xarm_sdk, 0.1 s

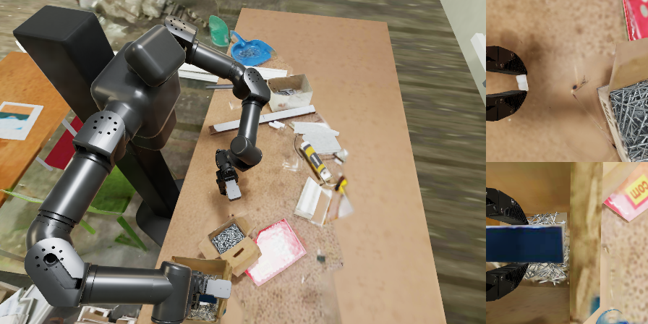R 273 -482 109, 1 0 -100, 13 -99 0, 60. L 262 -57 63, 0 -1 -100, -85 -53 0, 25. Camera 448 -538 1126, -13 52 -85, 97 24 0
right.set_servo_cartesian([272.5, -481.6, 109.2, 179.8, -0.5, 7.6])
right.set_gripper_position(485)
left.set_servo_cartesian([262.5, -57.4, 62.8, -180.0, -0.4, -58.1])
left.set_gripper_position(202)

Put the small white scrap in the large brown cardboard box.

right.set_servo_cartesian([271.8, -481.5, 90.3, 179.9, -0.6, 7.5])
right.set_gripper_position(152)
left.set_servo_cartesian([262.0, -67.8, 47.1, -180.0, -0.1, -58.0])
left.set_gripper_position(0)
